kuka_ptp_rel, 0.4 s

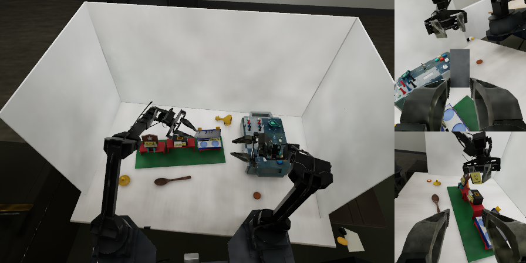R joints -25 5 46 77 85 -150, 310 -198 243, 27 94 -20, 96 -25 12, 49. L joints -15 48 -21 -73 97 140, 410 -29 216, -47 -86 -21, -79 51 -34, 27. Camera -167 -8 1059, 57 -4 -82, -6 -100 1

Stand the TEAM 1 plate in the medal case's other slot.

R: PTP_REL {A1 6.95, A2 2.18, A3 -11.43, A4 -6.11, A5 4.21, A6 2.21}
R: GRIP(19.2)
L: PTP_REL {A1 -2.31, A2 -2.64, A3 2.47, A4 4.26, A5 8.41, A6 9.40}
L: GRIP(0.0)
